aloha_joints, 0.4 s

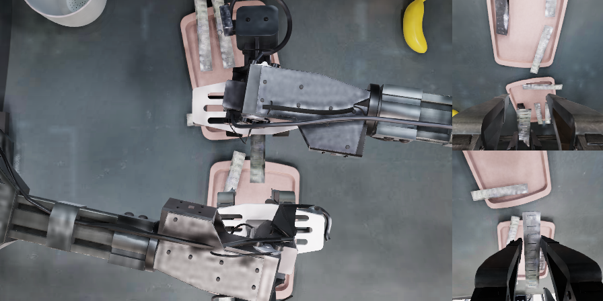R joints -8 18 -13 -1 85 81, 64 -30 167, 0 -3 -100, 0 -100 3, 19. L joints -10 32 -33 15 95 78, -37 -25 169, 27 3 -96, -1 100 2, 46. Camera -8 -11 854, 5 3 -100, 2 -100 -3
[-0.183, 0.561, -0.575, 0.270, 1.655, 1.367, 0.74, -0.140, 0.318, -0.224, -0.012, 1.491, 1.417, 0.30]

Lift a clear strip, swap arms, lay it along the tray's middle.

[-0.113, 0.531, -0.548, 0.279, 1.619, 1.430, 0.74, -0.149, 0.306, -0.237, -0.015, 1.490, 1.420, 0.10]
